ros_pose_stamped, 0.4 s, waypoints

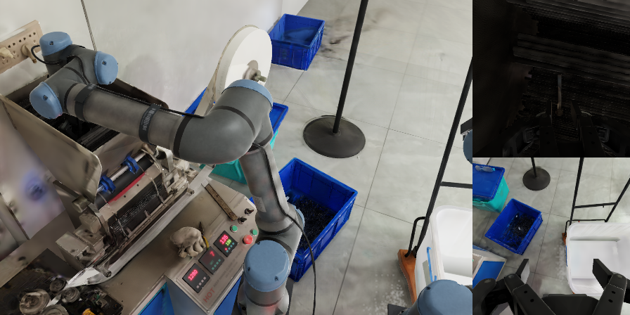R 373 -278 521, 49 1 -87, 2 -100 0, 88. L 203 819 436, -5 2 -100, 99 -12 -5, 30. Camera -536 168 1212, 69 17 -70, 24 -97 0
right_pose: {position: {x: 0.3727, y: -0.2785, z: 0.5214}, orientation: {x: -0.968, y: -0.012, z: -0.252, w: 0.002}}
right_gripper: {position: 0.0876}
left_pose: {position: {x: 0.2030, y: 0.8194, z: 0.4365}, orientation: {x: -0.748, y: -0.664, z: 0.013, w: 0.022}}
left_gripper: {position: 0.0298}

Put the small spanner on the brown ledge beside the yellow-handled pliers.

left_pose: {position: {x: 0.2014, y: 0.8186, z: 0.3981}, orientation: {x: -0.750, y: -0.660, z: 0.017, w: 0.024}}
left_gripper: {position: 0.0296}
